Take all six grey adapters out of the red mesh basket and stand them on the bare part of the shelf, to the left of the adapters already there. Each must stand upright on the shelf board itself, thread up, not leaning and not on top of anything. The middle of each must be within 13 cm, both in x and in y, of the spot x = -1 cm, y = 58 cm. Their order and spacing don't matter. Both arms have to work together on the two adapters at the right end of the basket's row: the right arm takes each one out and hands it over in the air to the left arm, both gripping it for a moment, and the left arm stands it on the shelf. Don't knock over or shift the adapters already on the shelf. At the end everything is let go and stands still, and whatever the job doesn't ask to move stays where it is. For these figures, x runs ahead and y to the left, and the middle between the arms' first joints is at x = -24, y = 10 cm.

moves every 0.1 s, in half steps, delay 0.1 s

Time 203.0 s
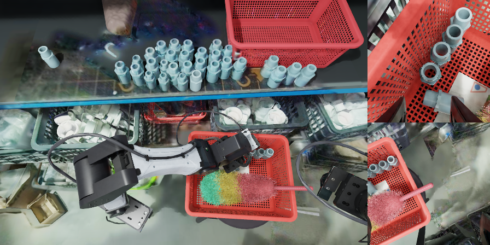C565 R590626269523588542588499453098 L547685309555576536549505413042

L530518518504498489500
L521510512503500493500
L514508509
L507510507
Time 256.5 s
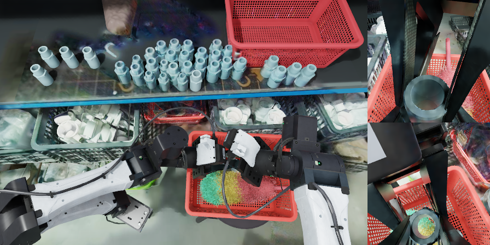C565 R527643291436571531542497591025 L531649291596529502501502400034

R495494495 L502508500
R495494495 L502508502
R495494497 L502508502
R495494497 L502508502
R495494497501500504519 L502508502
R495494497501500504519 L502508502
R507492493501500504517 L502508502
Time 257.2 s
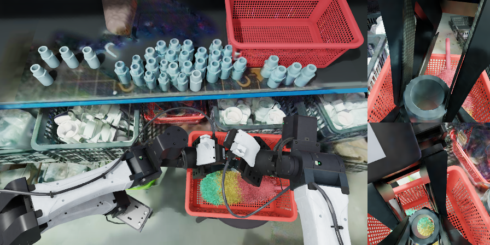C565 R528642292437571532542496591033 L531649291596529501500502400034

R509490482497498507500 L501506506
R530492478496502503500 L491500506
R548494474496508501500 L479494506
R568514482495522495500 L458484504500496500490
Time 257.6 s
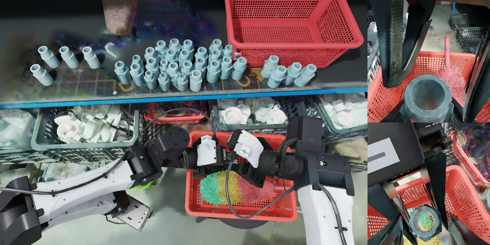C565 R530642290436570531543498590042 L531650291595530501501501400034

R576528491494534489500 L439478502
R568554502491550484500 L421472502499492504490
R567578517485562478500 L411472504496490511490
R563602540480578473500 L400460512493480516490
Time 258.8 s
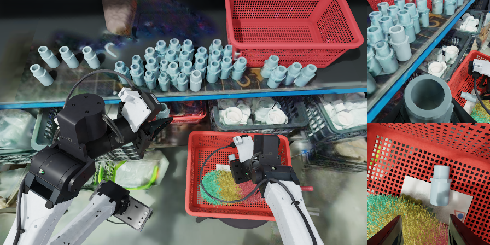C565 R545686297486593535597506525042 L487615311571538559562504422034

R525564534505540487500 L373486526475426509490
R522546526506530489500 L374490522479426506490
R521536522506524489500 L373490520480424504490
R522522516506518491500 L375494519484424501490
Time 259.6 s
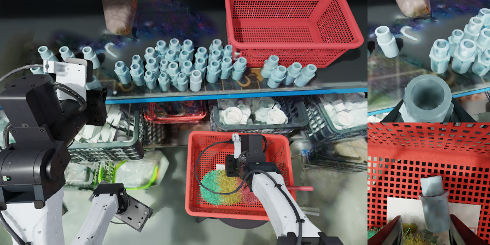C565 R545697302494593535600504506042 L447608323505551586600501493034

R519510502504506489500 L366502562510428500490
R519510502504506489500 L385510578521444502490
R518510500502506491500 L402520589527460505490
R518510500502506491500 L425522585530474508490
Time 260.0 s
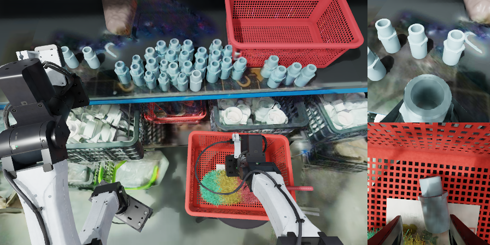C565 R545697302495593536600504505042 L427613333476551582596501528034

R518510500502506491500 L438512576535482511490
R518510500502506491500 L461504557535490511490
R518510500502506491500 L473500538535492511490
R518510500502506491500 L486496521528496509490
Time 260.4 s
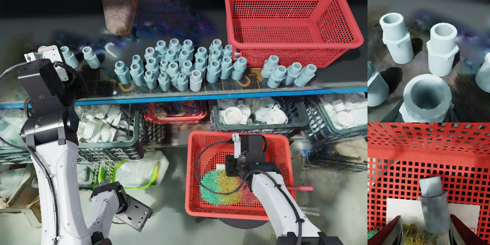C565 R545697302495593536600503505042 L419624344467545583593502537034

R516510501502504491500 L492492512524498507490
R513506502503504493500 L495494505515498505490
R509504502 L496498503511500502490
R507502503 L498502498506500501490
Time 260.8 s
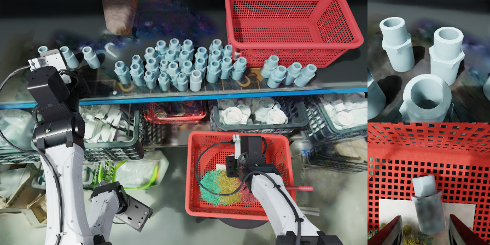C565 R547698302498593536600500504042 L417626346464536586592501538034

R504500501 L499506496
R504500501 L501506496
L501506496
L501506496
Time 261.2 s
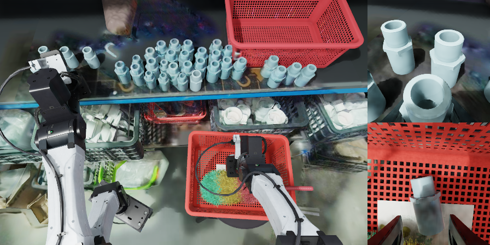C565 R547698302499593537600500503042 L417626347464534587592501538034

L501506496
L501506496
L501506496
L501506494
L501506494
L501506496
L502506498
L502506498
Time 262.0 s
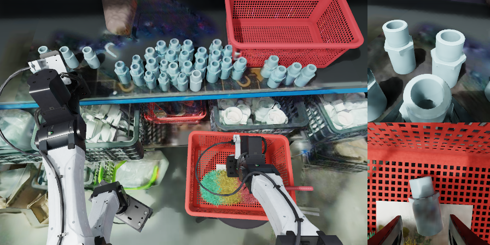C565 R547698302499593537600499503042 L417626346464533587592501539034

L502506498
L502506498
R500508500 L502506498
R500514502 L502506498
R499528504500498500506 L502506498
R499536506500498500506 L502506498
R499540506 L502506498
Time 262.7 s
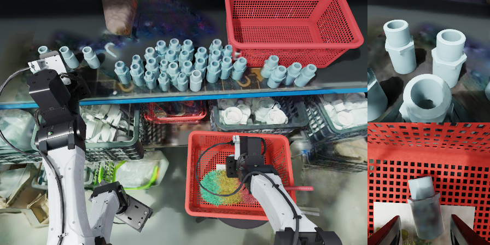C565 R547701302499593537600499503046 L417626346463533587592500539034

R498536509 L502506498
R498532513 L502506500
R498530513 L502506500
R498524513 L502506500
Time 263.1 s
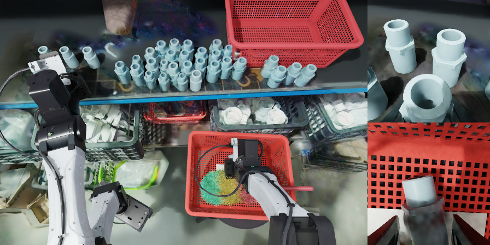C565 R547707302499593536600499503047 L417626346464533587592500539034

R500522508 L502506500
R499514504 L502506500
R498508502 L500506500
R498508498 L500506500
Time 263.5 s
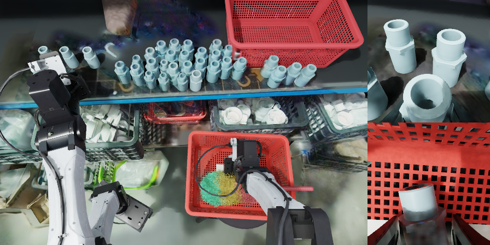C565 R547709303500593538600499503047 L417626346464533587592500539034

R500508498 L502506500
R499508496 L502506500
R499508496 L502506500
R497508496 L500506500
R499508496 L502506500
R499508496 L502506500
R499508496 L500506500
R497508496 L500506500
R497508496 L502506500
R499508496 L502506500
R499512496 L502510500
R499514494 L500514500
R499514494 L500514500
R498514492 L500514500
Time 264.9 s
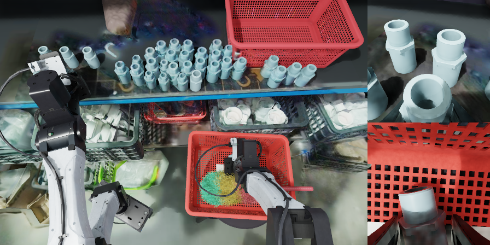C565 R547709304500592539600499503047 L417626346463533587592500539034

R500514492496500501460 L500512500496500499518
R498516490494500501460 L500510500496500499518
R497516486492500502465 L503500495496500499516
R497516486492498502465 L504476491
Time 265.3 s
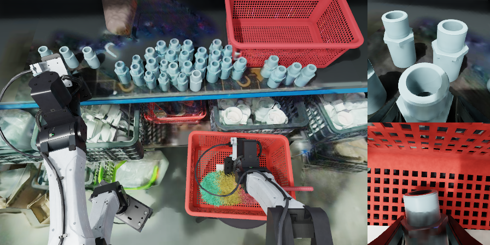C565 R547709305500592540600499503035 L417628345464536586592501539050

R499516486492498502465 L510444480
R499516486492500502490 L518424468502502502500
R497514486492500502490 L528396449500502500500
R497514486492498502490 L536382437500504498500
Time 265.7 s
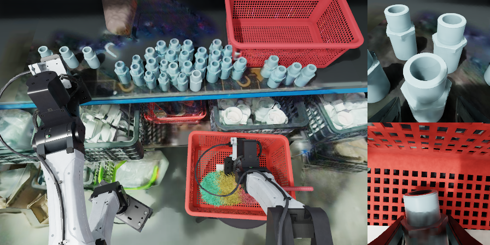C565 R547709305500592540600499503035 L418625342465539585592501538050

R497504484492498502490 L559388417487510495500
R499492484492498502490 L573406399472516491500
R498468480494498501490 L608442398468540494500
R500446478494496501490 L629480400469560496500
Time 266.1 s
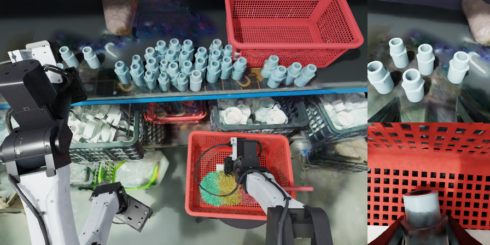C565 R547709304500592540600499503035 L429604331474541587596500529050

R499410476500492500490 L643528420471580500500
R499380484509488502490 L650536433482592502500
R503350487521478504490 L650524443498600502500
R505334487529470504490 L652518453508604498500
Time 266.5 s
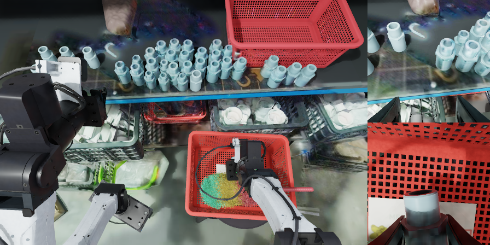C565 R548699300499592539600498506035 L451606319509553584599499490050

R501326475540454508490 L647516458513606493500
R493326465548440513490 L645508460518608488500
R478342451553430518490 L640500457522610479500
R460356443556422523490 L637492452525612472500
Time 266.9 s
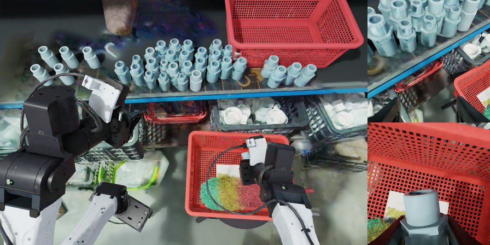C565 R552675297489582557598499521035 L471616312550556566582493444050

R440376435555418530490 L630494445521614465500
R428390427556414534490 L620496439518614460500
R415404432553416538490 L615504436512610457500
R408412439552418543490 L613510432507606456500
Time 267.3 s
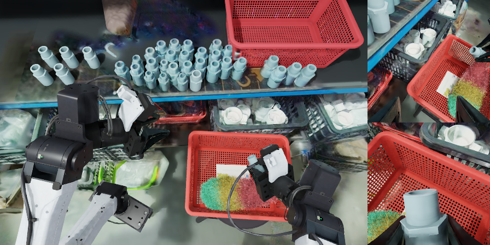C565 R549657289457560567584501554035 L491624304586545524536480409050

R401424457545426542490 L609508435508588460500
R403432473541436543490 L603506442508572462500
R409444494536448538490 L590498459512548469500
R413454505532458534490 L578488474513530473500
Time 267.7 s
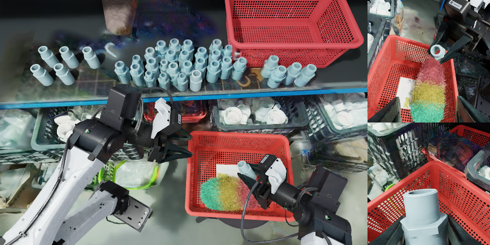C565 R539651286431542560567504574035 L506633295593535487497470405050

R433466512526470525490 L561476490514516479500
R452468514520480520490 L549474500513506483500
R473466510515488515490 L531482512511500485500
R482466504513490512490 L521496512512498489500
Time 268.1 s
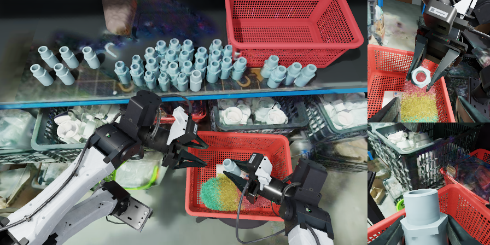C565 R530651288420529553556503583035 L514634290593529476485472405050

R487470497508492509490 L513494512511498492500
R486474493506492507490 L510486510511498492500
R486476493504492507490 L510478508511500492500
R486476493504492507490 L507480507511500492500
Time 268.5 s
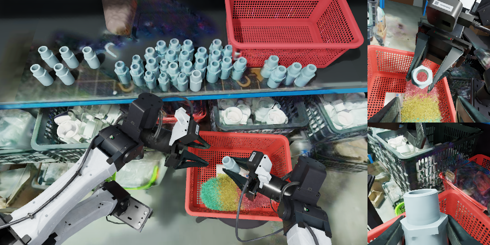C565 R529650289420527553556501583035 L515636291593528478486472405050

R488476492506492507490 L507482507511500492500
R488476490506492507490 L507482507509500492500
R488476490506492507490 L507482505509500494500
R488476490506492507490 L507482505509500494500
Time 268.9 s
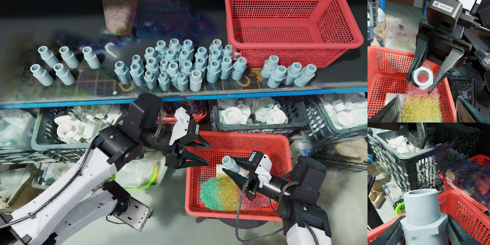C565 R529650289420527553555502583035 L515636291594527478486472405050

R488476490506492507490 L507480505509500494500
R488478490503492505490 L507480505509500494500
R488478490503492505490 L507480505509502494500
R488478490503494505490 L507480505511502494500
R488476490503494505490 L507480505509502494500
R488476490505494505490 L507480503509502492500
R488476490505492505490 L507480503509502492500
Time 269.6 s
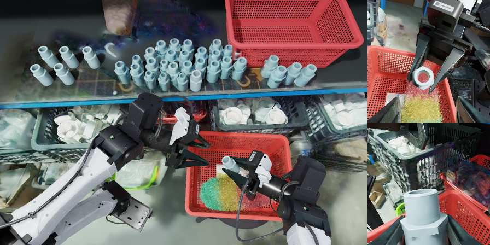C565 R529650289419526553555502583035 L515636291594528478486472405050

R493484493503496504490 L515484503512502489500
R495494497502498502490 L523490501514502487500
R495492497 L536498499515504485500
R495492497 L545498501517504482500
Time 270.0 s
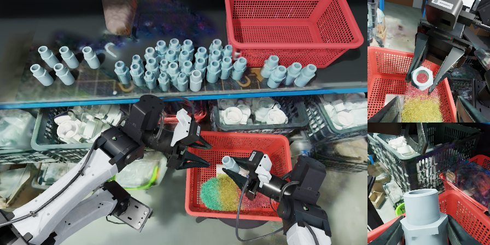C565 R529650289419526553555502583035 L516638291594527477484473405050

R495490495 L554498505520502480500
R495490495 L558494506520500478500
R495490495 L558488506520498476500
R495490495 L557482507520498476500
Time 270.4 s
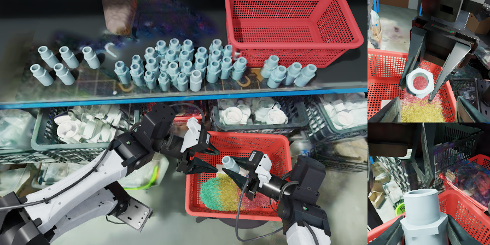C565 R529650289419526553555502583035 L523644288593525474480475405050

R495490495 L549474508518496478500
R495490495 L541470510516496480500
R495490495 L529468510515496483500
R495490495 L518470511511496485500
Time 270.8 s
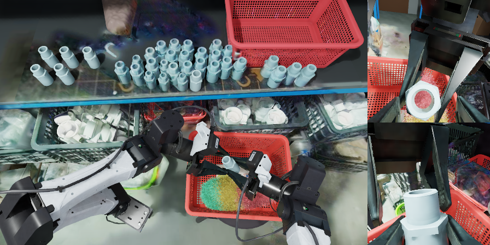C565 R529650289419526553555502583035 L529645288594521475479479404050

R495490495 L512472508510498488500
R495490495 L509476506508498490500
R495492497 L509478506508498490500
R495494497 L509478504509498492500
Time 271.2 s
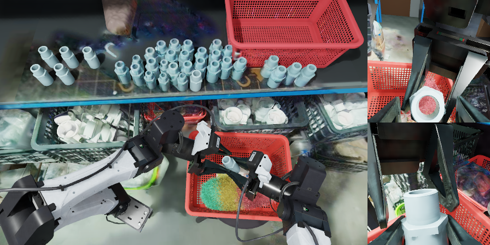C565 R529650289419526553555502583035 L530645289595520476479481404050

R495494497 L509480504509498492500
R495494497 L509480504509500492500
R495494497 L509480504509500492500
R495494497 L509480504509498492500
R495494497 L509480504509500492500
R495494497 L509480504509498492500
R497496496 L509480504509500492500
R497496496 L509480504507498493500
R498496498 L509482504507498493500
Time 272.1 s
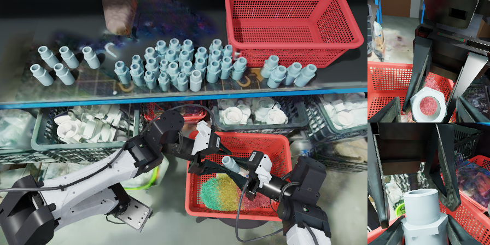C565 R529649289419526553555502583035 L530644289595519476479482404050

R498496498 L509482504507500493500
R498496498 L509482504507500493500
R498496498 L509482504507500493500
R498496498 L509482504507500493500
R498496498 L509482504507500493500
R498496498 L509482504507500493500
L507484503507500494500
L507486503505500495500
L504486501
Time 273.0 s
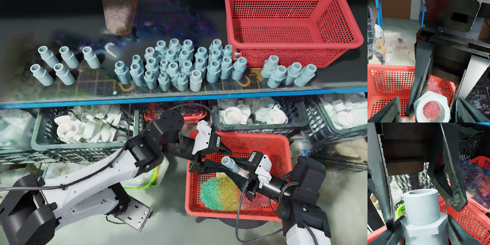C565 R529649289419526553555502584035 L530644289595518476479483404050

L504488501
L504488501
L504488501
L504488501
L504488501
L504488501
L502490502
L502490502
